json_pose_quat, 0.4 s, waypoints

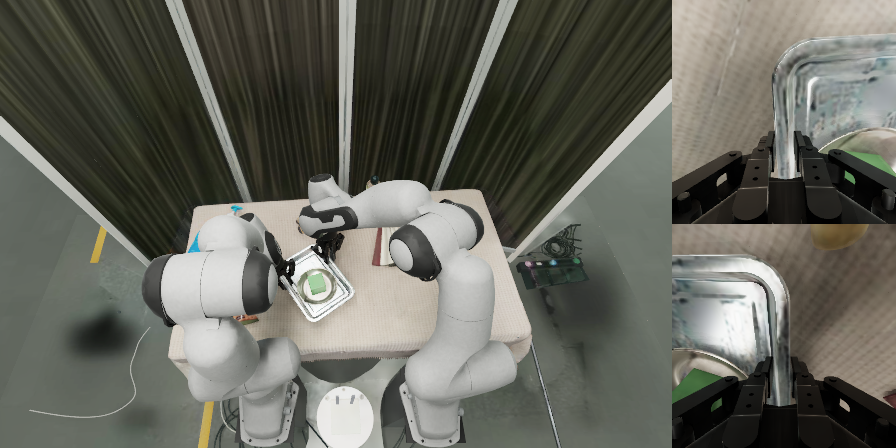R 425 67 69, -37 -7 -93, 55 -82 -15, 16. L 327 216 67, -19 -27 -94, 56 -82 12, 17. Camera -158 32 1224, 53 1 -85, 1 -100 -1
{"right": {"position": [0.425, 0.067, 0.069], "rotation": [0.022, -0.936, -0.296, 0.189], "gripper": 0.016}, "left": {"position": [0.327, 0.216, 0.067], "rotation": [0.104, 0.945, 0.281, -0.132], "gripper": 0.017}}

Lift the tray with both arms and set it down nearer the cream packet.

{"right": {"position": [0.362, -0.067, 0.076], "rotation": [0.035, -0.950, -0.259, 0.172], "gripper": 0.000}, "left": {"position": [0.278, 0.092, 0.072], "rotation": [0.108, 0.956, 0.235, -0.135], "gripper": 0.000}}
